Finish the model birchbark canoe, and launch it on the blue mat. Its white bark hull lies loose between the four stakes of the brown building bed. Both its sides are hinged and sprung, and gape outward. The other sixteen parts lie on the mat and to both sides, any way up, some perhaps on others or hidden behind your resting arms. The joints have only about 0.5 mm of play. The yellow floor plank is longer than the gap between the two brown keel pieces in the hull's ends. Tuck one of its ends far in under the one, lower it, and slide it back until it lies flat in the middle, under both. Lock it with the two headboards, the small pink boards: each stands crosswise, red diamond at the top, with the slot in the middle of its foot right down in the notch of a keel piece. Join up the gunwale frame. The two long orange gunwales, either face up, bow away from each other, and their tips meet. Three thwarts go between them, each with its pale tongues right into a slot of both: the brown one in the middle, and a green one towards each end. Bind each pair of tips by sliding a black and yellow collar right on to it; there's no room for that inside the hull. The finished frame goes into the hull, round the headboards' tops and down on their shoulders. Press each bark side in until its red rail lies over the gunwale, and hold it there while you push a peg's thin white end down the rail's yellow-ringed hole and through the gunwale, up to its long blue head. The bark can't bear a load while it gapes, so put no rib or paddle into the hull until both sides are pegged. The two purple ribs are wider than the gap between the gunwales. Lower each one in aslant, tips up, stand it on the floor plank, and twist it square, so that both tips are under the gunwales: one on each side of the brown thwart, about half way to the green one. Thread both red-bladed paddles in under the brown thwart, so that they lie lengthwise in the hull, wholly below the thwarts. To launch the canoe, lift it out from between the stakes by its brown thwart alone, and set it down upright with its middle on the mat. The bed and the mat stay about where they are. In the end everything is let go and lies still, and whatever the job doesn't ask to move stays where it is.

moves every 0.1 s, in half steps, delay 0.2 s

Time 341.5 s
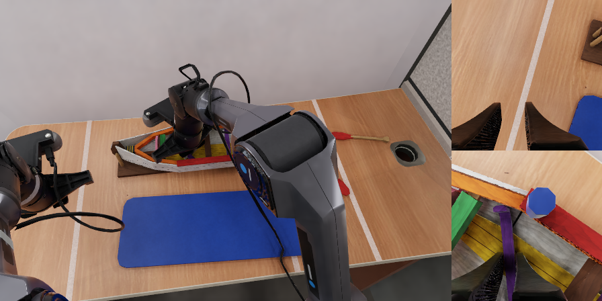C555 R476658359486598516580502561012 L419635318480594528590506543023

R504492500502546498500
R504492500500548498500
R504492500500548498500
R504492500500548498500
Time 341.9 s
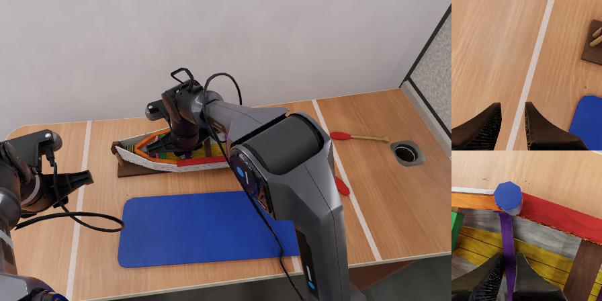C555 R476658359490598519593502538012 L419635318480594528590506543023

R504490500500546498500
R504490500500546498500
R504490500500532498500
R502490500500516498500
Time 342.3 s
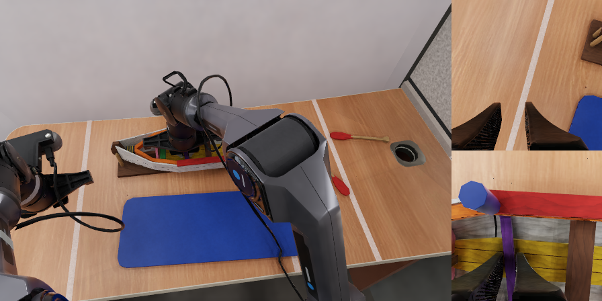C555 R476658359496598521599502512012 L419635318480594528590506543023

R502490502
R502492502
R502490502
R502490502
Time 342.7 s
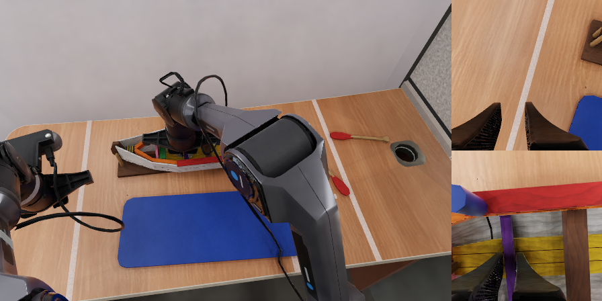C555 R476658359498598521600502501012 L419635318480594528590506543023

R500492502
R500494502
R500494502
R500496502
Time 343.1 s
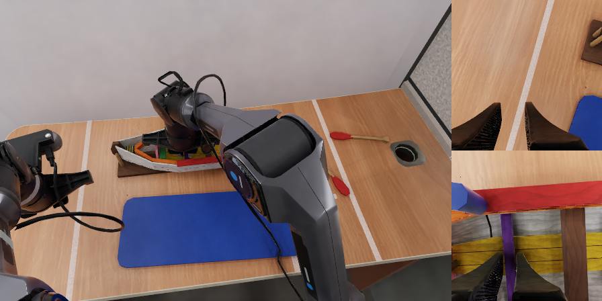C555 R476657359499598520600501502012 L419635318480594528590506543023

hold
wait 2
R500498500502500500509
R500498500502500500509
R500500500500500500505
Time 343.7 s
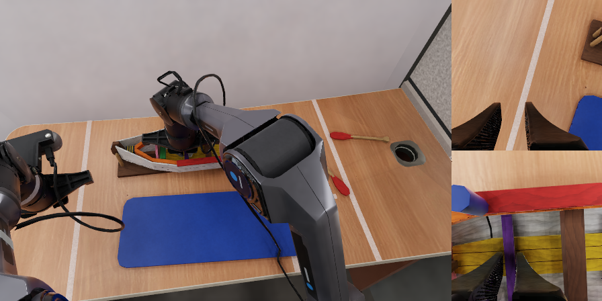C555 R476657359499598521600500502014 L419635318480594528590506543023

hold
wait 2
R500466498
R500432498
R510408499
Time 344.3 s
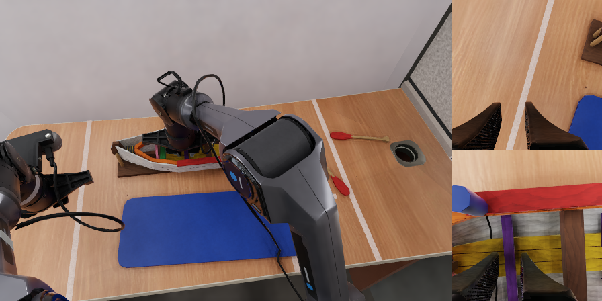C555 R476657359500598521600500502021 L419635318480594528590506543023

R520402498
R547422495496494500522
R571440491492490499522
R605462491490484497510
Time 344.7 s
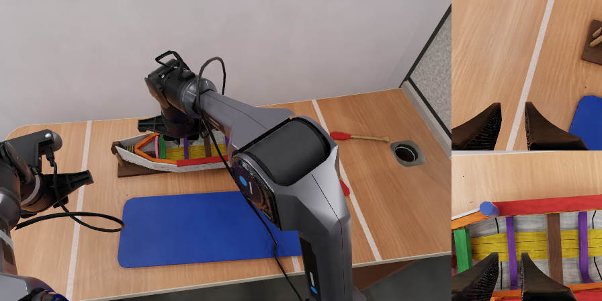C555 R478644359500598522600500502027 L419635318480594528590506543023

R630478487488478497500
R642496484488476497500
R644506484488474497500
R642514484488474497500
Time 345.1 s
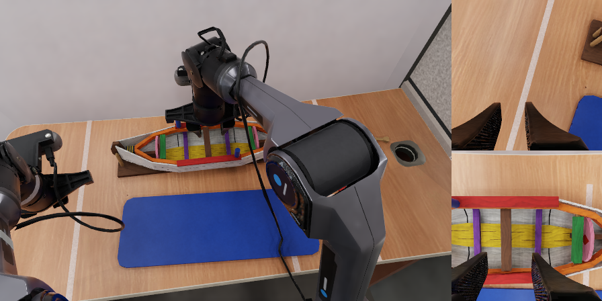C555 R495636358499598517599499511042 L419635318480594528590506543023

R640518486488474497500
R636524488490474497500
R634528489490474497500
R632534489490474499500
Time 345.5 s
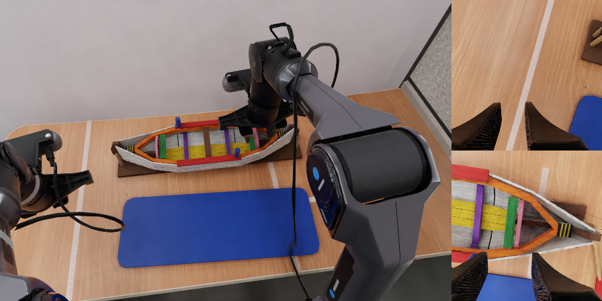C555 R520638356500600510597498524042 L419635318480594528590506543023

R634538491492476499500
R632550491490476499500
R632564491490476497500
R593562493492482499500
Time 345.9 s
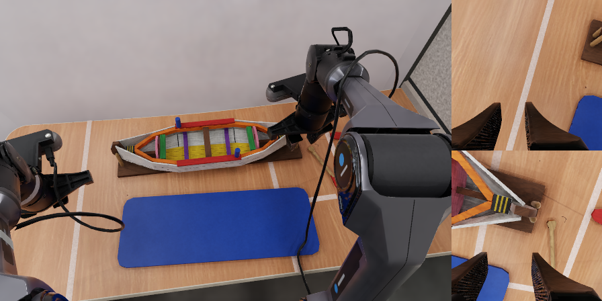C555 R543642354500600505593498536042 L419635318480594528590506543023

R559554496494486499500
R526534499498492500500
R510520499
R504514498
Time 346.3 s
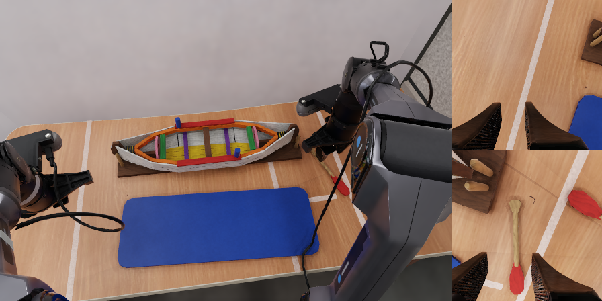C555 R558650353500600501590500544042 L419635318480594528590506543023

R502512500
R504510500
R504510498
R502508498
